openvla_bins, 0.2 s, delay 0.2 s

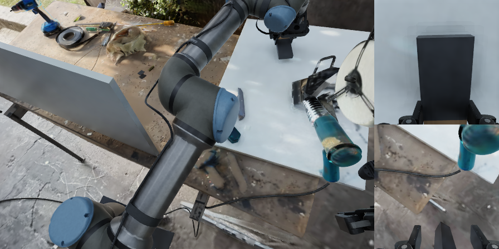R 350 184 460, 14 32 94, 97 -23 -7, 62. L 392 -341 923, 19 30 94, -98 2 19, 52. Camera 753, -18 -48 -86

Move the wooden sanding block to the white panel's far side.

128 128 128 128 128 128 179 128 128 128 128 128 128 36
